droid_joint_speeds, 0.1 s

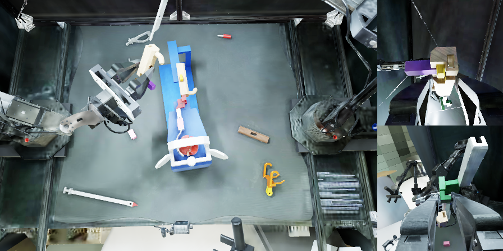R joints -47 11 -6 98 80 -85, 171 -1 431, -55 83 11, 81 56 -18, 14. L joints -16 -14 41 97 60 57, 80 74 296, 68 -72 -14, 71 70 -10, 25. Camera -198 -18 812, 25 -1 -97, -2 -100 1

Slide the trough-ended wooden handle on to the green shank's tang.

[-0.01, 0.04, -0.03, 0.01, 0.04, -0.04, 1.00, 0.00, 0.00, 0.00, 0.01, 0.00, -0.02, 1.00]
